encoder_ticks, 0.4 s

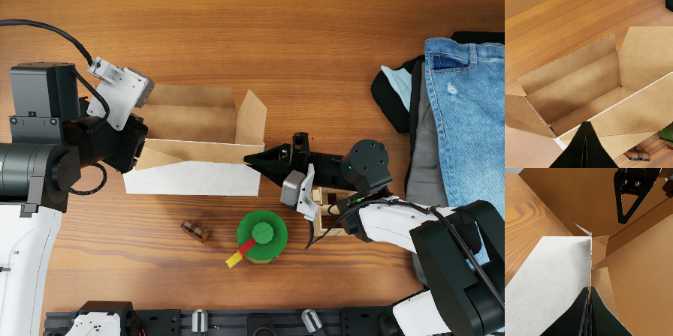R joints 23 96 27 73 -60 -47, 267 19 202, 13 99 3, 61 -10 78, 2. L joints -2 70 75 -59 18 23, 301 190 276, 56 -32 -76, -51 -86 -1, 0. Camera 29 35 866, 32 -3 -95, -1 -100 2
2312,3140,2359,2880,1362,1510,2,2022,2839,2900,1375,2248,2309,0

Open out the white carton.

2306,3135,2354,2864,1393,1549,0,2022,2839,2900,1376,2247,2308,0
